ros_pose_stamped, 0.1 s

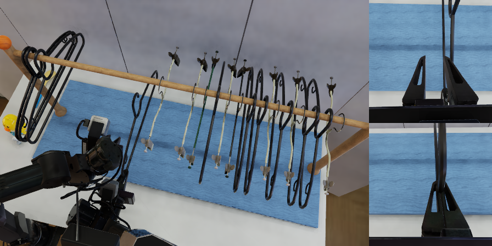R 240 68 89, 97 1 -24, 1 -100 0, 4. L 302 102 208, 75 1 -66, 2 -100 0, 27. Camera 51 -167 982, 41 10 -91, 24 -97 0
right_pose: {position: {x: 0.2404, y: 0.0676, z: 0.0888}, orientation: {x: -0.788, y: -0.002, z: -0.615, w: 0.002}}
right_gripper: {position: 0.0039}
left_pose: {position: {x: 0.3023, y: 0.1023, z: 0.2082}, orientation: {x: -0.912, y: -0.011, z: -0.411, w: 0.003}}
left_gripper: {position: 0.0272}

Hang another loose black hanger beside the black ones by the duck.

right_pose: {position: {x: 0.2404, y: 0.0675, z: 0.0888}, orientation: {x: -0.788, y: -0.002, z: -0.615, w: 0.002}}
right_gripper: {position: 0.0000}
left_pose: {position: {x: 0.3030, y: 0.0711, z: 0.1923}, orientation: {x: -0.912, y: -0.005, z: -0.410, w: 0.003}}
left_gripper: {position: 0.0282}
